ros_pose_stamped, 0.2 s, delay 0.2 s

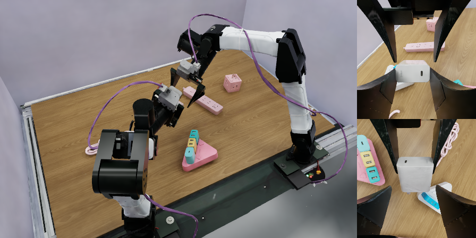R 316 23 190, -27 75 -60, 81 52 27, 76. L 297 57 195, 53 -85 1, -81 -50 -30, 52. Camera -342 371 837, 62 -33 -71, -46 -89 1
right_pose: {position: {x: 0.3157, y: 0.0233, z: 0.1902}, orientation: {x: -0.378, y: -0.811, z: -0.315, w: 0.316}}
right_gripper: {position: 0.0763}
left_pose: {position: {x: 0.2973, y: 0.0570, z: 0.1951}, orientation: {x: 0.556, y: -0.431, z: 0.666, w: 0.248}}
left_gripper: {position: 0.0523}

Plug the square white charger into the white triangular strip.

right_pose: {position: {x: 0.2887, y: -0.0550, z: 0.2437}, orientation: {x: -0.495, y: -0.818, z: -0.251, w: 0.150}}
right_gripper: {position: 0.0760}
left_pose: {position: {x: 0.3120, y: 0.0538, z: 0.1889}, orientation: {x: 0.593, y: -0.410, z: 0.647, w: 0.247}}
left_gripper: {position: 0.0392}
